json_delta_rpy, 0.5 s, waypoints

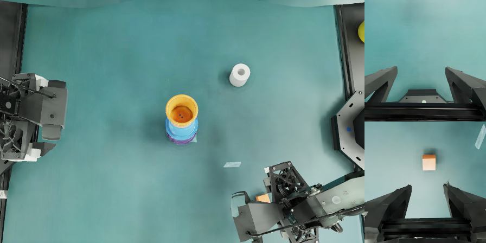R -158 -194 107, -1 2 -100, 97 26 -1, 43. L -7 255 168, -1 -25 -97, -100 3 0, 65. Camera -133 4 790, 21 -1 -98, -1 -100 0

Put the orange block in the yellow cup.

{"right": {"position": {"x": 1.5, "y": -3.2, "z": -17.0}, "rotation": {"roll": -1.5, "pitch": -0.9, "yaw": 0.1}, "grip": 0.67}, "left": {"position": {"x": 0.2, "y": 0.2, "z": 0.0}, "rotation": {"roll": 0.4, "pitch": -0.3, "yaw": 0.0}, "grip": 1.00}}
